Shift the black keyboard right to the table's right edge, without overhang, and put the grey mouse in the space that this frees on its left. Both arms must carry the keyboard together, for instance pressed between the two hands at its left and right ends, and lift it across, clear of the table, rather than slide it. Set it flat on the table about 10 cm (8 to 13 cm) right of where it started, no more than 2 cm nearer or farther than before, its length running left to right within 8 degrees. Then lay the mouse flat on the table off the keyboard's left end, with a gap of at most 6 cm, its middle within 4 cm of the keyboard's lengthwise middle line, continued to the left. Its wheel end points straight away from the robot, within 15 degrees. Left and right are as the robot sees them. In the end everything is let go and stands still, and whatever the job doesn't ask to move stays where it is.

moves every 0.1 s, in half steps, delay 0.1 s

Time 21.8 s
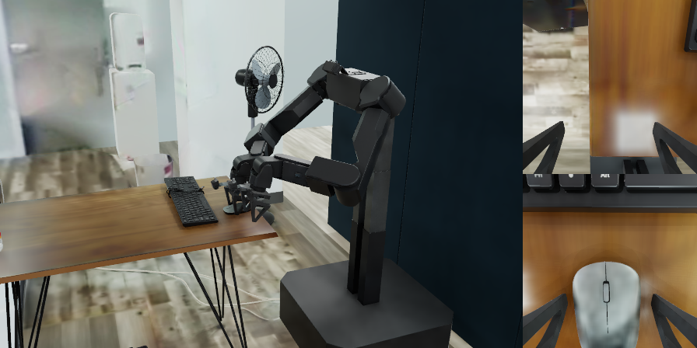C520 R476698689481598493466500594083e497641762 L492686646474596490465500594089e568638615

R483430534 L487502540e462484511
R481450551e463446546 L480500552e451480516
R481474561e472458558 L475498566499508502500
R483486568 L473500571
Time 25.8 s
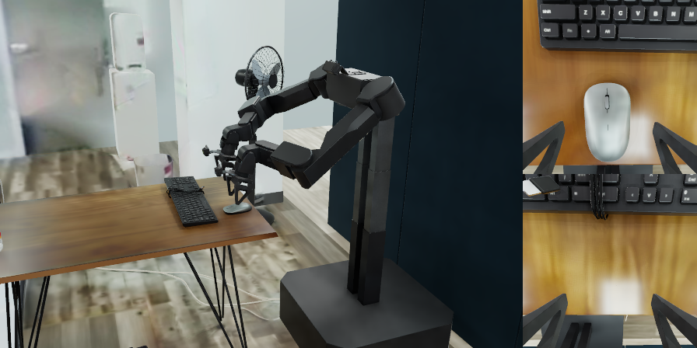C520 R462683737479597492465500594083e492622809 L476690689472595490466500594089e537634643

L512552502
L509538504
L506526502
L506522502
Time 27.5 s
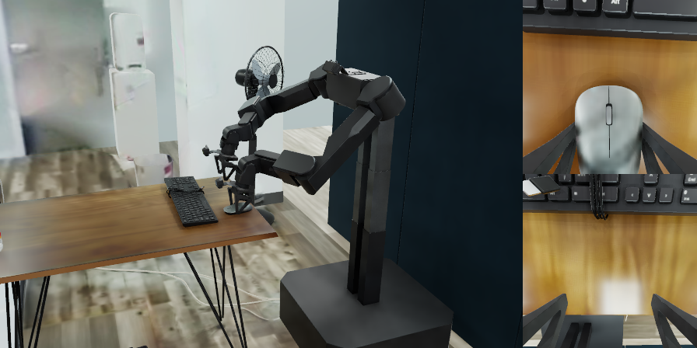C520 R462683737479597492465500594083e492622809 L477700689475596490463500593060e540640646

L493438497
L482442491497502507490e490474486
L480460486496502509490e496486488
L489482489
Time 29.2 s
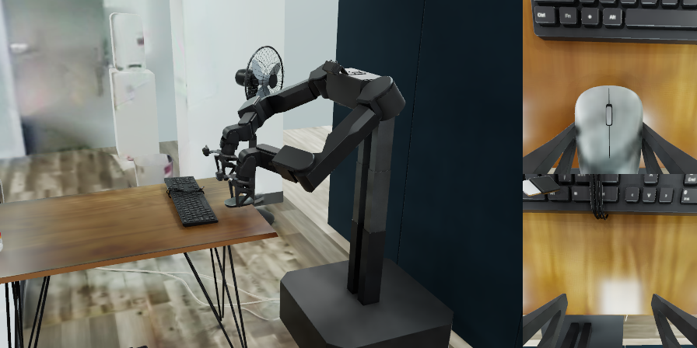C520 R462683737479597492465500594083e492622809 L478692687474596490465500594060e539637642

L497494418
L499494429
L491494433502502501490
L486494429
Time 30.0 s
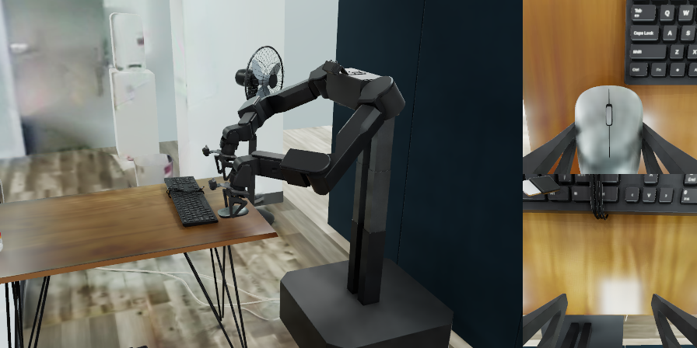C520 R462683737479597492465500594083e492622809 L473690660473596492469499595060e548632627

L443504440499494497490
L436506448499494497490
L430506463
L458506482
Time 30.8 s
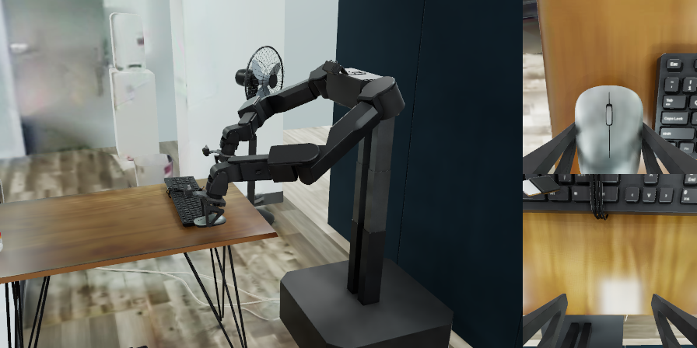C520 R462683737479597492465500594083e492622809 L454692645473596491469500595060e539626633

L485520490
L495526496
L501530503
L504528508
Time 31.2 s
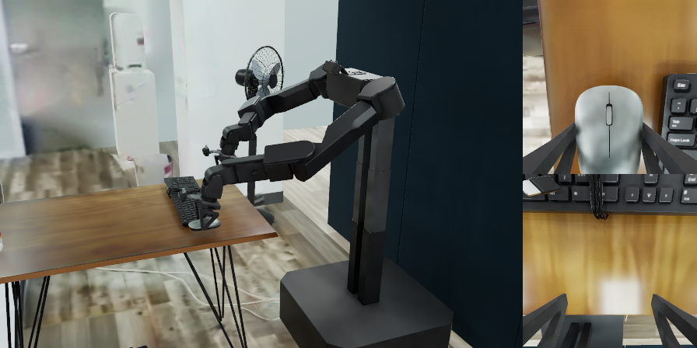C520 R462683737479597492465500594083e492622809 L451694642473596490467501594060e536625636

L505530510
L505534508
L505536508
L509534510
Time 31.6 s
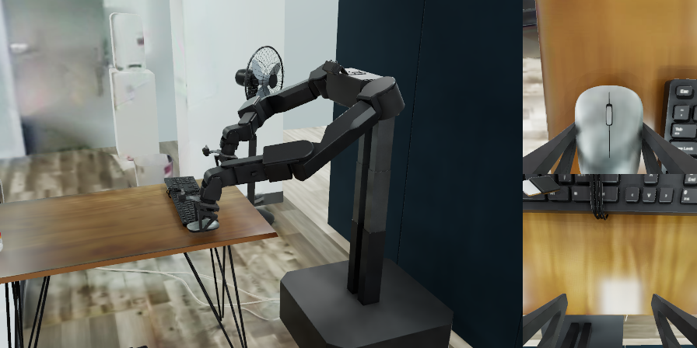C520 R462683737479597492465500594083e492622809 L449695642472595489467501595060e535625638

L511528511e502520511
L512526513
L512528513
L514528514
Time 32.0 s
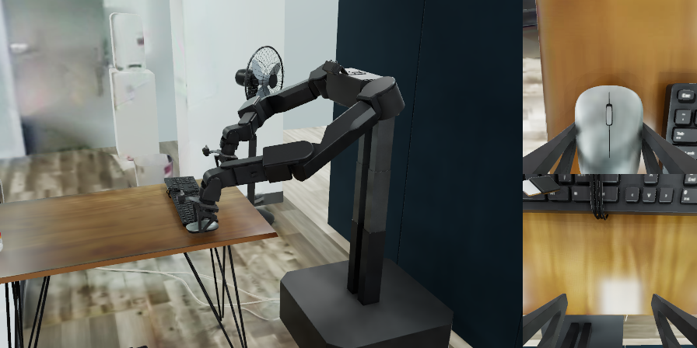C520 R462683737479597492465500594083e492622809 L449696642472595490467500594060e535626638

L512528513
L509522510
L505512504
hold
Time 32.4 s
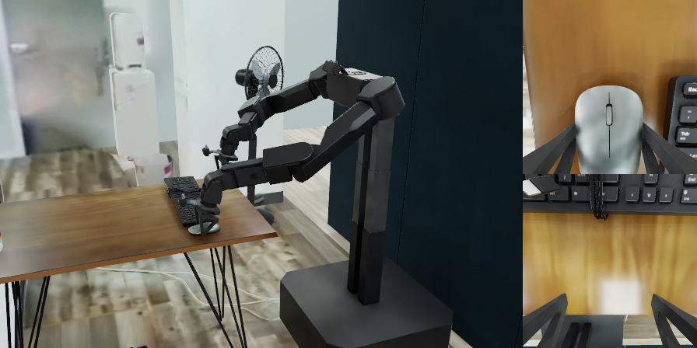C520 R462683737479597492465500594083e492622809 L450699644474596490467500594060e535627640

hold
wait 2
L500500500500500500521
L500500500500500500521
L500500500500500500515
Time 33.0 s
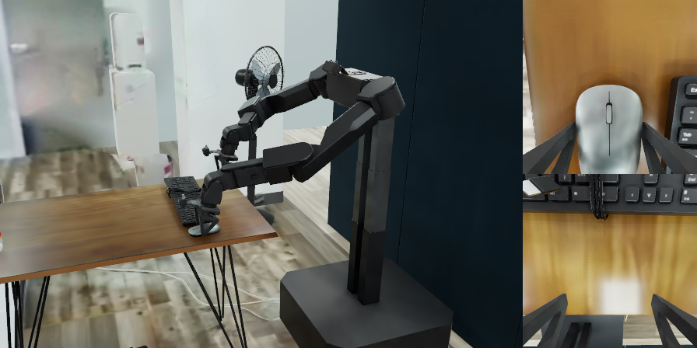C520 R462683737479597492465500594083e492622809 L450699643474596490466500594071e535627640

hold
hold
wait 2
L504480501
L506462502
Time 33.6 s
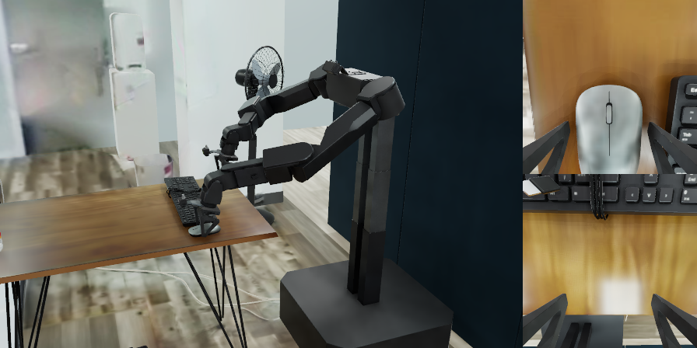C520 R462683737479597492465500594083e492622809 L451699643475596490466501594079e536627639

L511428506500504504500
L519404501500504506500
L522396498499506508500
L523394500497506507500
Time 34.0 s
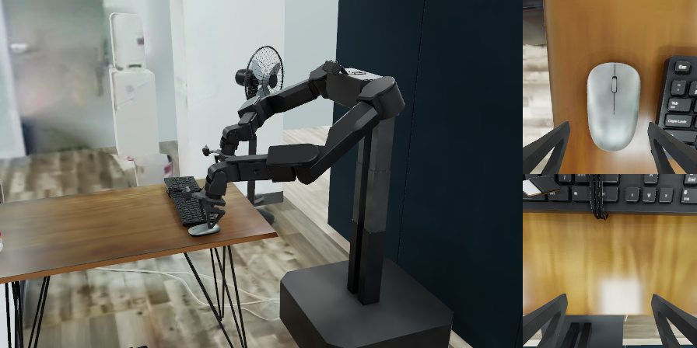C520 R462683737479597492465500594083e492622809 L456690644478597491464500593079e539626633

L508426507497508507500
L495460507499508508500
L497484501
L498486499
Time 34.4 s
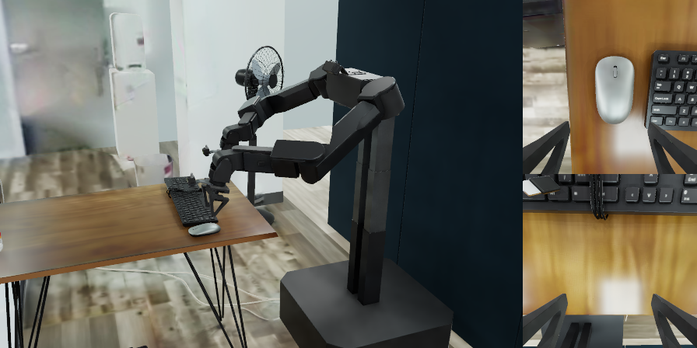C520 R462683737479597492465500594083e492622809 L459680644475597491465500594079e543623627

L498486499
L499488497
L498490495
L498490493
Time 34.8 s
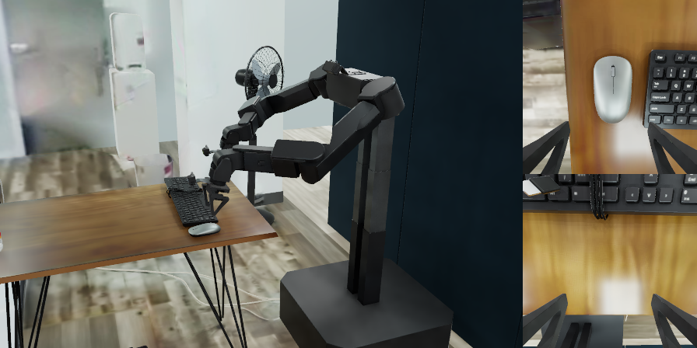C520 R462683737479597492465500594083e492622809 L459680645475596491466500594079e543623627

L497492497
L497496501
hold
hold
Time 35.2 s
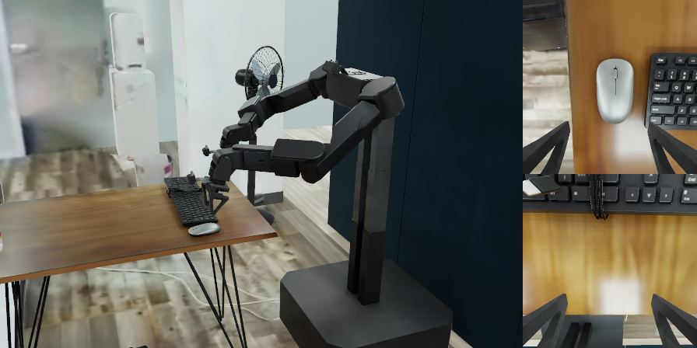C520 R462683737479597492465500594083e492622809 L458679644474596491466500594079e543622626

hold
hold
hold
hold
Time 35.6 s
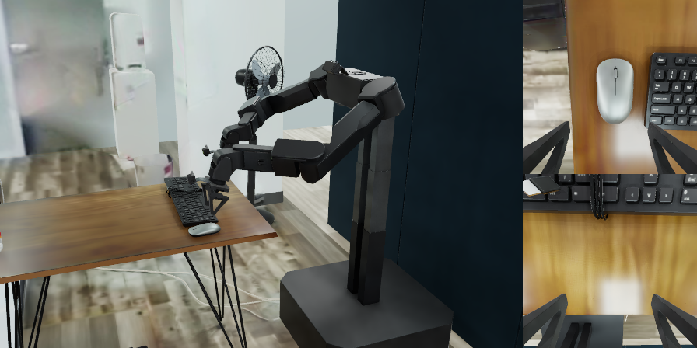C520 R462683737479597492465500594083e492622809 L458679644474596491466500594079e543622626

hold
hold
hold
hold
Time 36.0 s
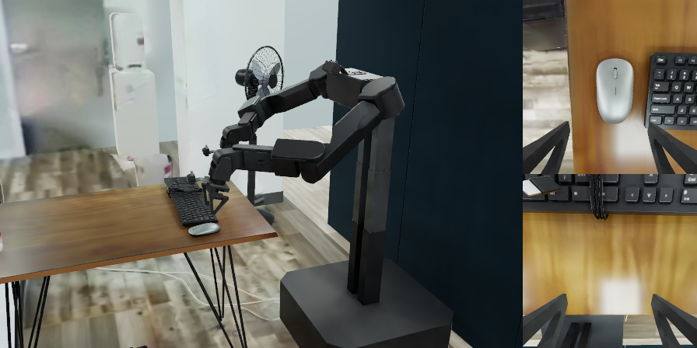C520 R462683737479597492465500594083e492622809 L458679644474596491466500594079e543622626

hold
hold
hold
hold
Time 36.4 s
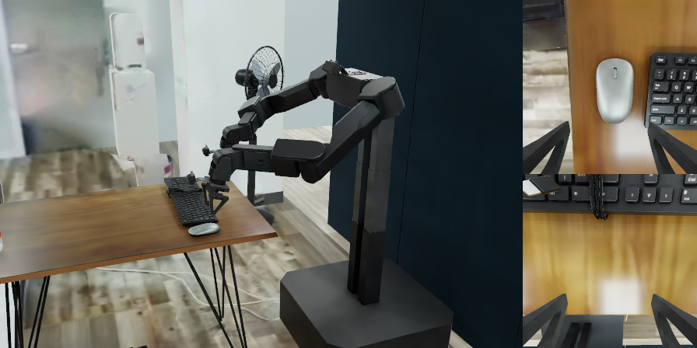C520 R462683737479597492465500594083e492622809 L458679644474596491466500594079e543622626

done
